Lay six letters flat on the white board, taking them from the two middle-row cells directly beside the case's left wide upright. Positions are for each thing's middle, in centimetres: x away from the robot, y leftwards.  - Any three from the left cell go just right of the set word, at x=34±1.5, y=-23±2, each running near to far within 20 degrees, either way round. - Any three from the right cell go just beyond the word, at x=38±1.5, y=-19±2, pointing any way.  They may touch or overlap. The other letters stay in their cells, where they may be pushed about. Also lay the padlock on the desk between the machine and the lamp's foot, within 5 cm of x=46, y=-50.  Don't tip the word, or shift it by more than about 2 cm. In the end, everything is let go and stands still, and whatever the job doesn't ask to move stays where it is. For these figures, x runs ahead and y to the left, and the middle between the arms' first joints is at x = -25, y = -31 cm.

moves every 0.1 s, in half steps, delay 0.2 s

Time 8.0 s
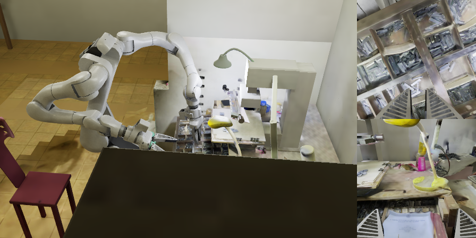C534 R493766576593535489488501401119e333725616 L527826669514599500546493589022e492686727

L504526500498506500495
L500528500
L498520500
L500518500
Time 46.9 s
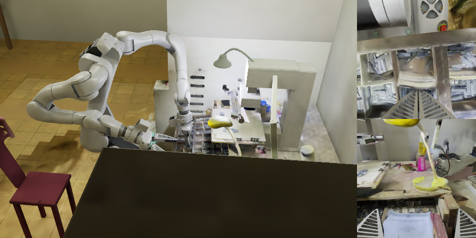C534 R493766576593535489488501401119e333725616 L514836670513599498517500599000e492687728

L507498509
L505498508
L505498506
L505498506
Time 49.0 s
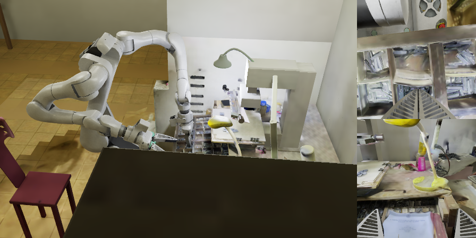C534 R493766576593535489488501401119e333725616 L515836671513599498517500599000e492687728

L513498509
L509498507
L507498505
L507498505
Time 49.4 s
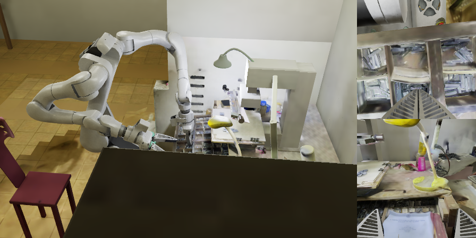C534 R493766576593535489488501401119e333725616 L516836672514599498517499599000e492687728

L507498505
L507498505
L507498505
L507498505
L507498505
L507498505
L507498505
L507498505
L507498505
L507498507
L507498507
L507498507
L507498505
L507498505
L507496505
L507496505
L506496503
L504494502
L502494502
L500488500
L498482500
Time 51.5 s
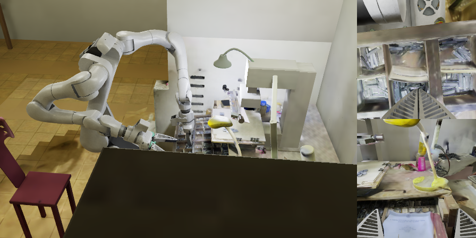C534 R493766576593535489488501401119e333725616 L516836673514599499516499599000e492686729

L494472501
L490464499
L492464499502512500523
L496466498502526500523
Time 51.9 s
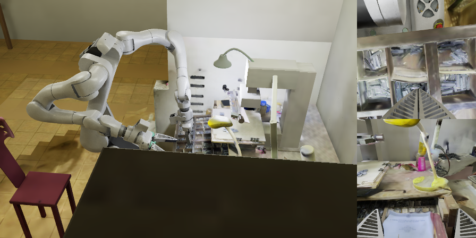C534 R493766576593535489488501401119e333725616 L515832673514599499517499599000e491684730

L500476498508566499516
L504488496514598497500
L504492502516610496500e511472453
L502492502516610498500e507476457
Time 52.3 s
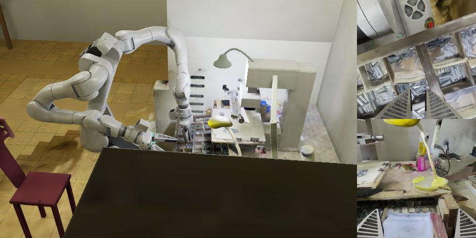C534 R493766576593535489488501401119e333725616 L513828672514599498548495588021e492679728

L498494504518608500500
L500494502518608498500
L498496502512574499500
L498498500508542499500
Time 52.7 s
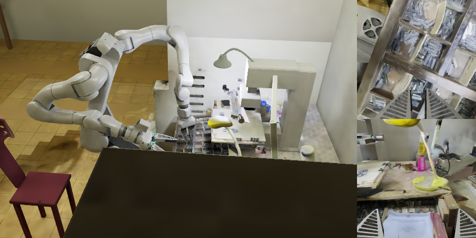C534 R493766576593535489488501401119e333725616 L513828671514599497596487525021e493673719

L500500498506530499500
L499502494504528500500e501496488
L502500496502516500500e500498498
hold
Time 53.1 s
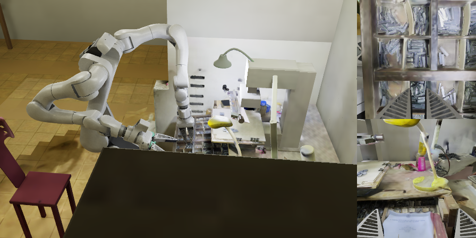C534 R493766576593535489488501401119e333725616 L513829671514599499599486491021e494670713

hold
hold
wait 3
L502506498500508504487
L504514498501516510487
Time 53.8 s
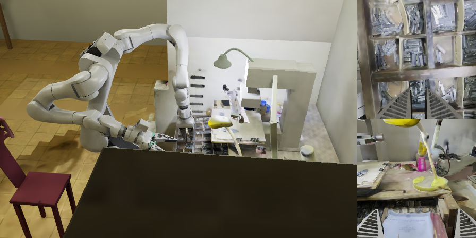C534 R493766576593535489488501401119e333725616 L513829671514599499598486486021e494670712

L506518497501508512495
L508516497503502512500
L504512498503500508500
L502510498
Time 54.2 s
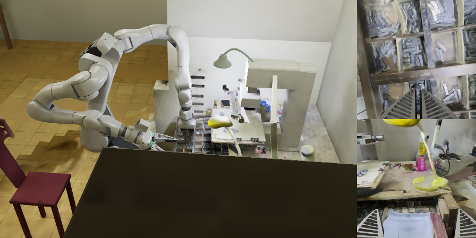C534 R493766576593535489488501401119e333725616 L513831671507600499598493480006e494671710

L500512500
L500510500
L500510500
L500512500
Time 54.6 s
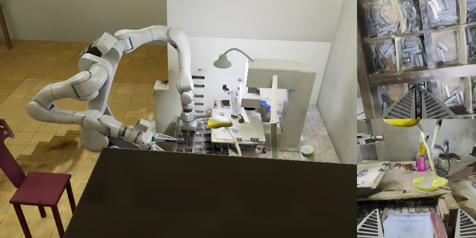C534 R493766576593535489488501401119e333725616 L513833671505600500598496480006e494673708

L500510500
L500508500
L502506502
L502506502
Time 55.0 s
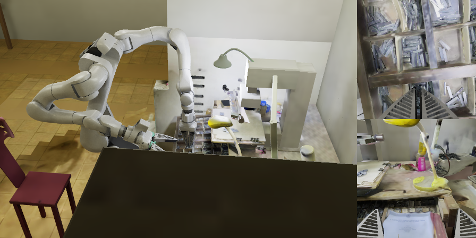C534 R493766576593535489488501401119e333725616 L512835671504600500598496480006e494674707

L502504502
hold
hold
hold
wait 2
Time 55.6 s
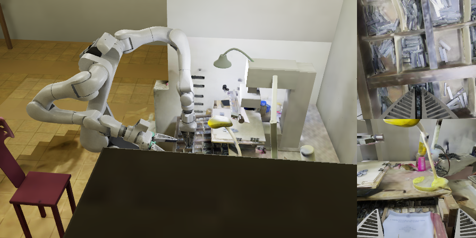C534 R493766576593535489488501401119e333725616 L513836671505600500598496480006e495675707

L500502500
L500502500
L500504500
L500504500
L500504500
hold
L498502500498500498500
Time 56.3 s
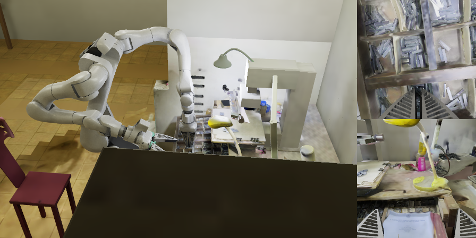C534 R493766576593535489488501401119e333725616 L513836671505600500598495480006e495675707

L498502500497500494500
L498502500499500492500
L500500500500500500500
L500500500500500500500
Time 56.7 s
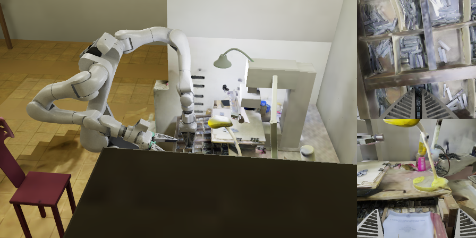C534 R493766576593535489488501401119e333725616 L514836671507600500598493480007e495675707

L501496490
L497494490
L491490487
L493492493
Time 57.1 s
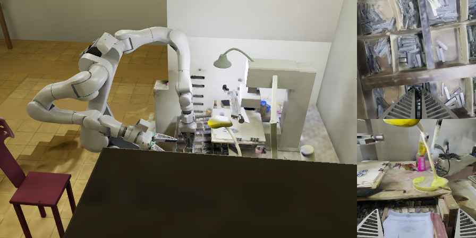C534 R493766576593535489488501401119e333725616 L514836670508600499598492480006e495676707

L499494494
L502496498
L502496498
L502494500500500496500
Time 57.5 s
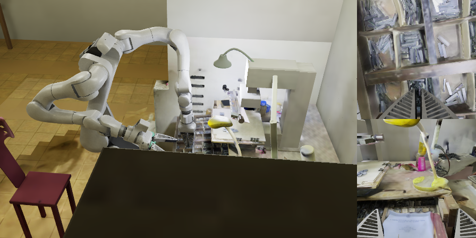C534 R493766576593535489488501401119e333725616 L512836669508600499598492480006e495675707

L504492504497500492500
L505492508497500490500
L505494512499500490500
L503496510
L501498508
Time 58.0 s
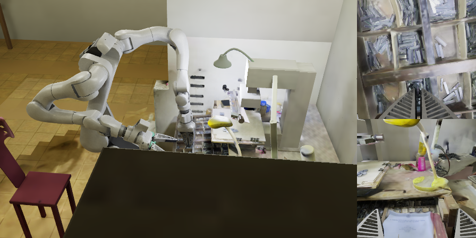C534 R493766576593535489488501401119e333725616 L513835669514599497597486479006e495675709

L503500506
L504500502
hold
hold
